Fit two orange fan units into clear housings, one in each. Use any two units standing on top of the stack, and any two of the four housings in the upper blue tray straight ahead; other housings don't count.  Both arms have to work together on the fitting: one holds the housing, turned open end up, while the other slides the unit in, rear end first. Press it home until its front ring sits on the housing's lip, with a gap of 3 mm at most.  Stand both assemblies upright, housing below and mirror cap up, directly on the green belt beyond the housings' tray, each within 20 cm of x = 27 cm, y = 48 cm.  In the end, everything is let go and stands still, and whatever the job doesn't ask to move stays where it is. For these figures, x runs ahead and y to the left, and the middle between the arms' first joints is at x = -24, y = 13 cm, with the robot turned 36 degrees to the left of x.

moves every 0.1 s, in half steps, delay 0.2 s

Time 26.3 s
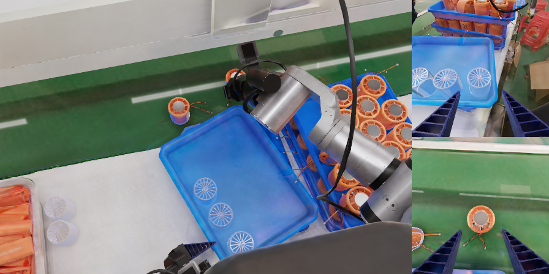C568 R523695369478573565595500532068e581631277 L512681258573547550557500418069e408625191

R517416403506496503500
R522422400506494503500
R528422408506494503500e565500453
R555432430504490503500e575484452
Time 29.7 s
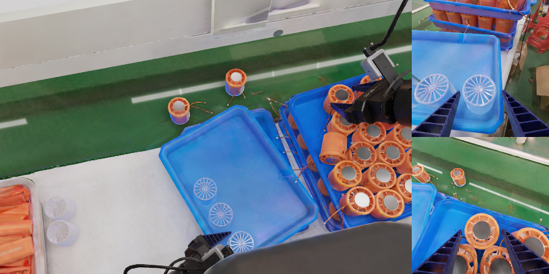C568 R576671345457573554578500562068e632605250 L521691265569547554562499422069e419638192

R500500502502502502460 L503502505502500500460
R500500502502502502460 L504498503502500498460
R500502500500500500460 L502498502500500498460
R500502500500500500460 L500498502500498500460
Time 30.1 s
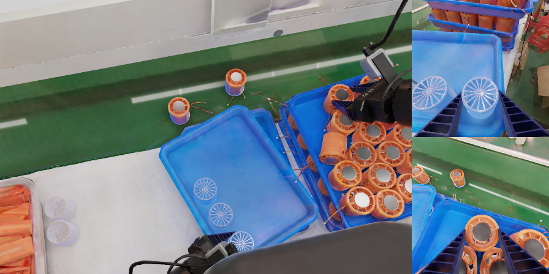C568 R576671345457572554578500562054e632606250 L522692266569547554562500421054e421639193

R500502500500500500460 L500498502500500500460
L500498502500500500460
hold
hold
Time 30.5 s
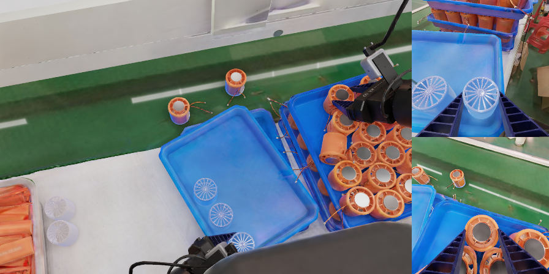C568 R576671345457572554578500562053e632606250 L522692266569547554562499422053e421639193

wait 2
R500492500500496500490 L502488502
R500484500500494500490 L502476502
R502462502500488500490 L499450504499498496490
R501442504502482500490 L497432508495496493490
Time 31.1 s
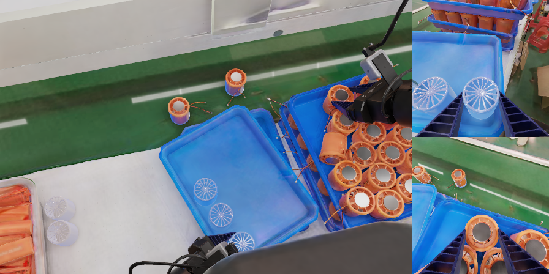C568 R576670345455572553577501564053e632605250 L522691266569547554562500422053e420639193

R503426505502474500490 L493424519487488479490
R500420502500468500490 L487426528481480468490
R488420500502472500490 L477440539471474456490
R475428492502478500490 L474448544463470447490
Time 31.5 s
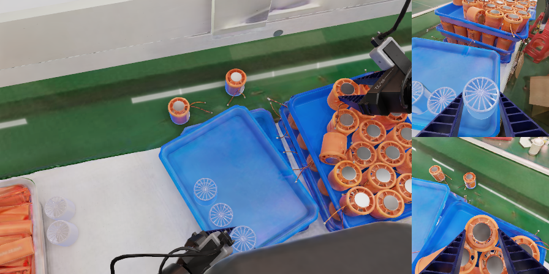C568 R575661344448572546567501574053e633601251 L521679268570545555565490425053e417637194

R449440479500486500490 L467458549461470444490
R430446473500494502490 L469460549461472442490
R415452463498496502490 L467466549459476442490
R412456460 L467466549460478440490
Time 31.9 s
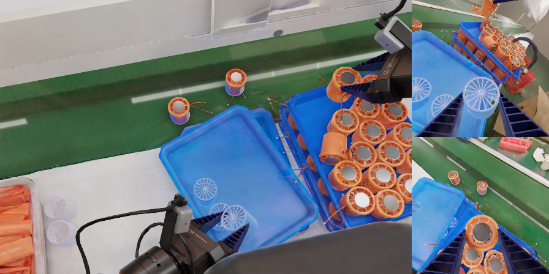C568 R570648342441572537555502583053e633596255 L517667276574532559566447447053e414633194

R408456459500498500490 L467474551459480442490e474474542
R408456459498500500490e485494530 L469478549458484440490
R410454460e479498539 L471480548460488440490
R406454459500498502490 L469482547460490440490
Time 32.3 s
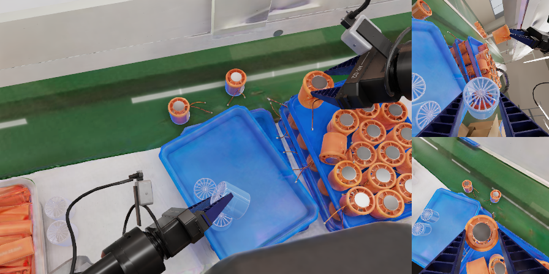C568 R550638333441573535556505583053e631591260 L510659287575516565533407485053e409628201

R408456457500500502490 L472482546460494440490e483452595
R408458457498500502490 L471484548460496440490e493464584
R408458457 L471484548460500440490
R408456459500500500490 L472482546460500438490
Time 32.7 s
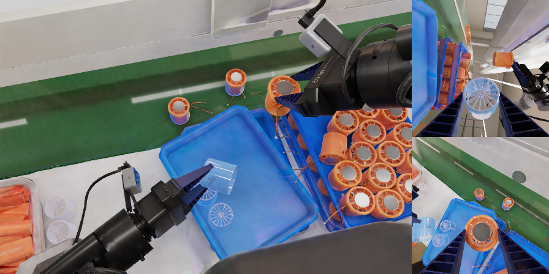C568 R532629325441573535558508581053e625591269 L504654297574501567486402517053e405621216

R419460463500500502490 L471480548460504438490
R429464467 L472480546460506436490
R453476478 L471480548464508439490
R468482484500498500490 L471482548462510438490
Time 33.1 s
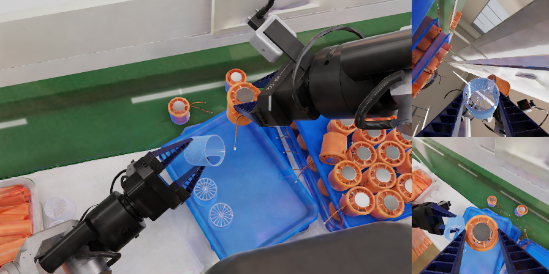C568 R516622318440573534558510581053e614591281 L499650305573488568448426543053e407619226

R487492496 L474482544467512445490
R496496499 L477482539474512453490
L483488527483508469490
L489494516489506482490
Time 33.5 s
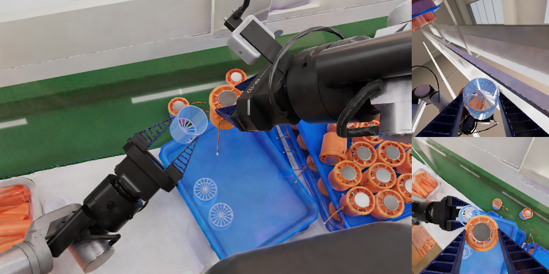C568 R508619314440573533557510581053e607590286 L493646314569474567428470563053e412621233

L495498507495502491490
L499498504e503508494
hold
hold
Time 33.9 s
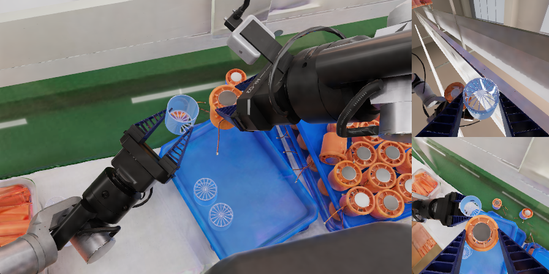C568 R508619314440573533558510581053e607590286 L491644318568469567428489568053e414622236

hold
hold
R485498503
R470498509
R449498515
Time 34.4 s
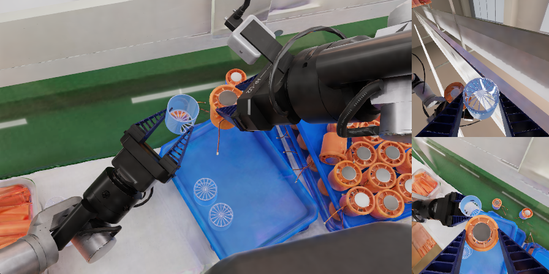C568 R508619314440573534558510581053e606590286 L491644318567469567427488568053e415623235

R436496519
R438500516
R449504515
R470510509
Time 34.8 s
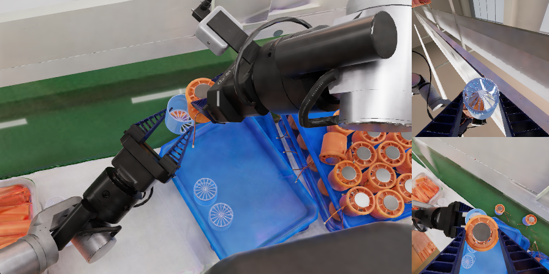C568 R497618317440573534557510581053e597590291 L491644318567469567427488568053e415623235

R485514503
R489510504
R487508504
R491508503501502506490
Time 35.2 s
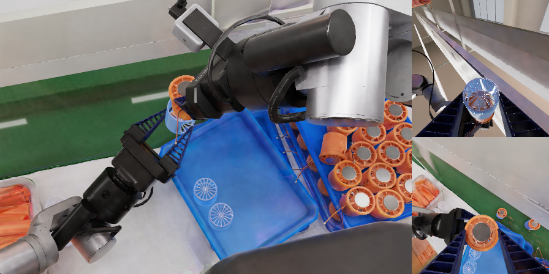C568 R492619319440573534558510581053e591591293 L491644318567469567427488568053e415623235

R496510499504502513490
R507516495505500517490
R511516494506500523490
R505526495503502517490
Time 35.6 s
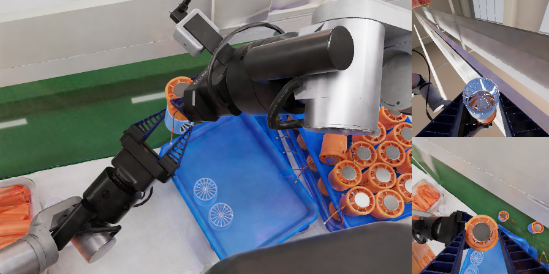C568 R491621319436568535558512581053e593594292 L491644319567469567427489568053e415623235

R501536496501500508490
R495538495
R494540497e496536489
R492532497e493530493
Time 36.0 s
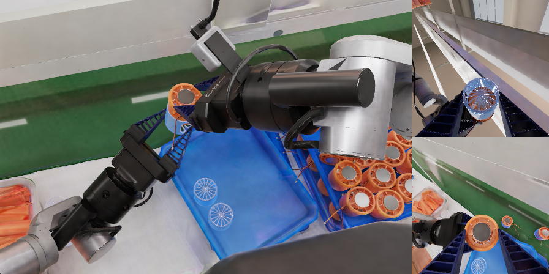C568 R491626318430561537557516581053e600602287 L491644318567469567427489568053e415623235

R494524499
R496516499
R498514500
R498508500
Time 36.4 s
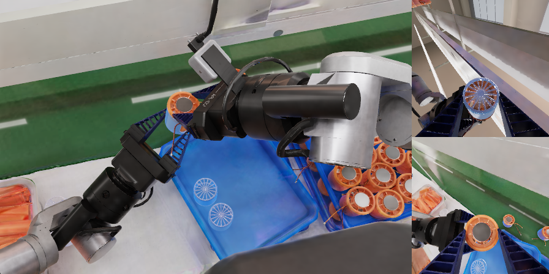C568 R490631318430560537556516581053e599606286 L491644318567469567427489568053e415623235

R498504500
R500504500
R500504500
R500504500
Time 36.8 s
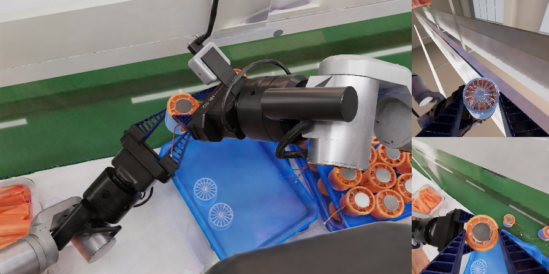C568 R490633318429560537556516581053e599607286 L491644318567469567427489568053e415623235

R500504500
R500504500
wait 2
L500500500500500500535
L500500500500500500535
L500500500500500500529
R498496500 L498502502498500500509
hold
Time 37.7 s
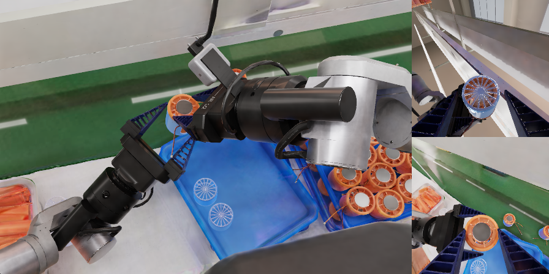C568 R490634318430561537556516581053e600607286 L491644318567469567427489568082e415623235

hold
hold
L494502497
L489502492
R502502502502502500490 L474506475
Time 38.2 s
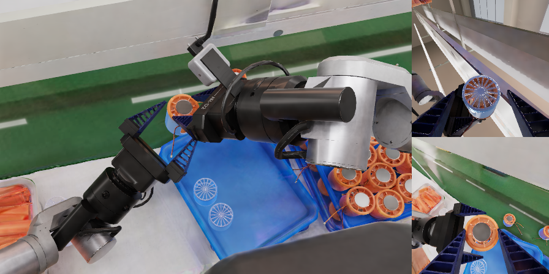C568 R490634318430561537556516581053e599607286 L491643318567469567427489568086e414623234

R501508504 L459510458
R507538507502506498490 L450512449
R512562512504512499490 L449512446
R520594514505516497490 L462510461
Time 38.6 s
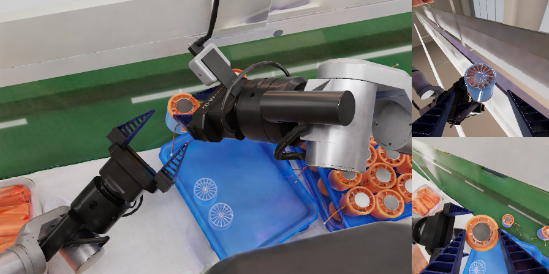C568 R491635319430560540558514580053e600609285 L484644312567469567427489568086e411621231

R523612520505518495490 L476508475
R523616528503520494490 L490504486
R522610538503522494490e481570458 L497504493
R518590562501524492490e463552477
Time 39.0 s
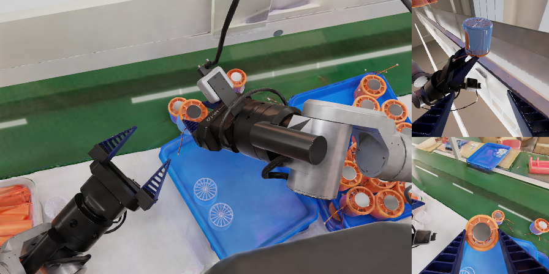C568 R494650324436559550567509574053e600618280 L478645306567469567427489568086e407619226

R512572579498524489490 Le500508490
R508546607498524489490 L498504500e500508488
R504536616497524491490 L496502501
R505540611495522491490
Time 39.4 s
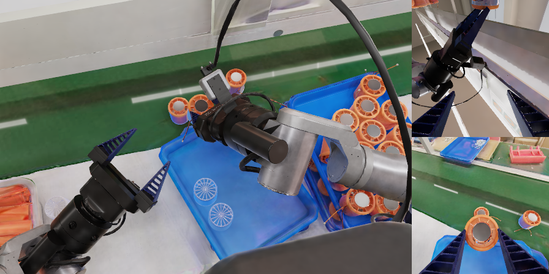C568 R497669339451562562580504560053e592627276 L477645305568469567428489568086e407619225

R505550596494520491490
R506570572493516493490e432506506
R505588550491512494490e436512497
R509596532491508494490
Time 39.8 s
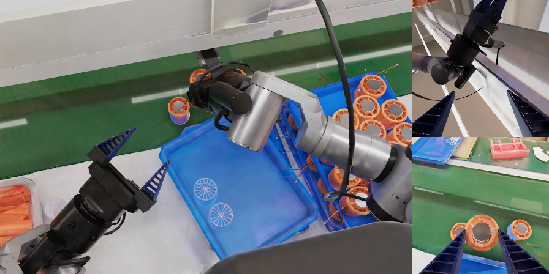C568 R497678360464566566588500548053e578626282 L477645305567469567427489568086e407620224

R510588526493506495490
R507574516492506497490
R506558509494504497490
R505536507
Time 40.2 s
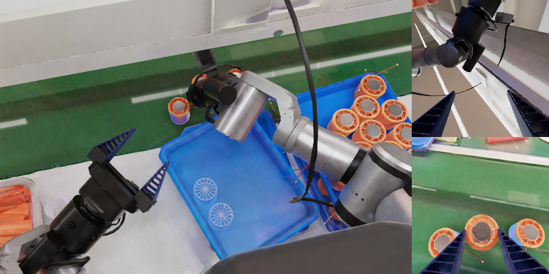C568 R498696367469571564590500543053e566628281 L477645305567469567427489568086e407620224

R504526503
R502514500
R500510498
R500506500500500500516
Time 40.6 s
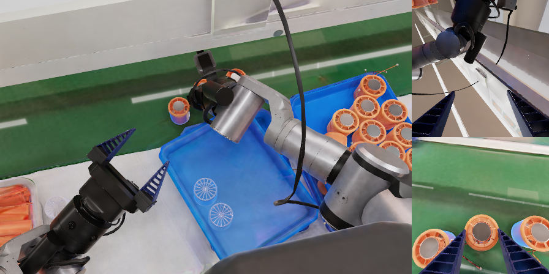C568 R499703368471572563591500542053e560627280 L477645305567469567427489568086e407620224

R500504500500500500516
R500500500500500500513
hold
hold
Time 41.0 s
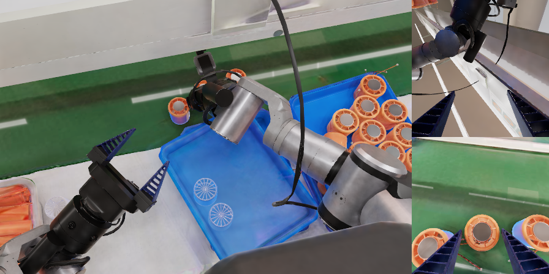C568 R498704368471572563591500542067e560628280 L477645305567469567427489568086e407620224

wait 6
R503492496
R504482490
R506462477
R506442467
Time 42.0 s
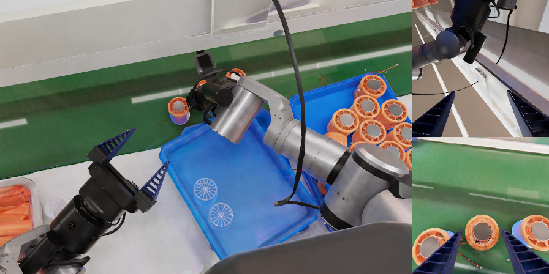C568 R499703367471572563591500542068e562628280 L477645305567469567427489568086e407620224

R507424450
R511418437
R514426433
R513434437
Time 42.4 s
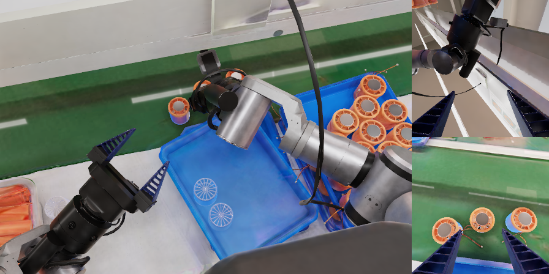C568 R501691359472573563591499541068e572629280 L477645305567469567427489568086e407620224

R508456455
R505472472
R504488487
R501496496
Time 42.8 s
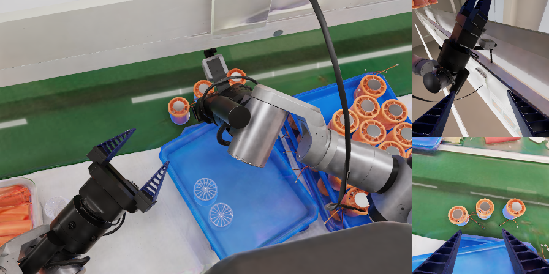C568 R504679348471572563591500542068e581629279 L477645305567469567427489568086e407620224

hold
hold
hold
hold
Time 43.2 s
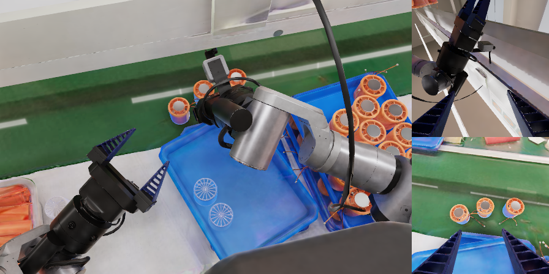C568 R504678347471572563591500542068e582629278 L477645305567469567427489568086e407620224

hold
hold
hold
hold
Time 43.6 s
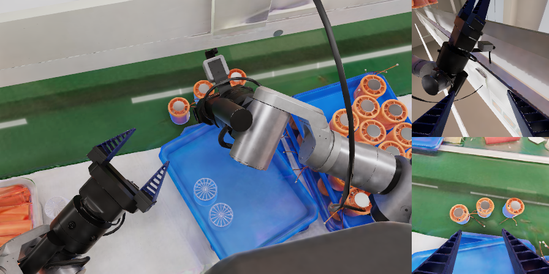C568 R504678347471572563591500542068e582629278 L477645305567469567427489568086e407620224

hold
hold
hold
hold
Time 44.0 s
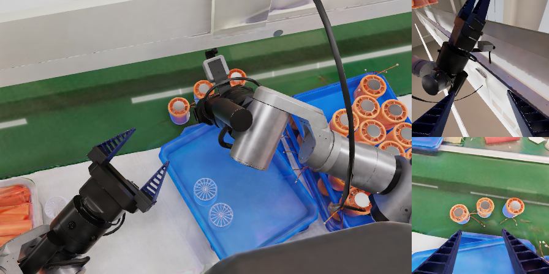C568 R504678347471572563591500542068e582629278 L477645305567469567427489568086e407620224

done
